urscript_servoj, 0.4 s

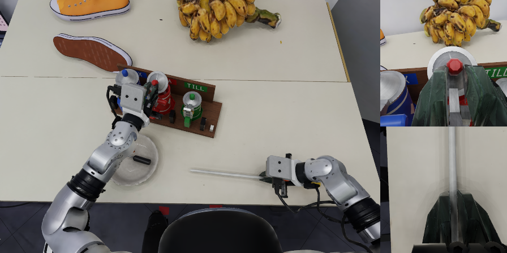R joints -7 -75 17 -14 26 12 60, 201 -177 13, 9 61 -79, 99 -17 -2, 8. L joints -43 54 -34 -6 -62 13 14, 422 107 154, 92 -38 -12, -39 -92 -1, 15. Camera 79 30 678, 39 -2 -92, -5 -100 0
servoj([-0.1243, -1.3144, 0.2948, -0.2463, 0.4560, 0.2153, 1.0473]) # right
rq_move(232) # right
servoj([-0.7523, 0.9421, -0.5903, -0.1067, -1.0900, 0.2313, 0.2450]) # left
rq_move(209) # left

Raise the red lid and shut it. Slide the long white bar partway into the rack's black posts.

rq_move(255) # right
servoj([-1.0853, 0.9206, -0.6419, 0.0599, -1.3615, 0.7289, 0.3134]) # left
rq_move(255) # left
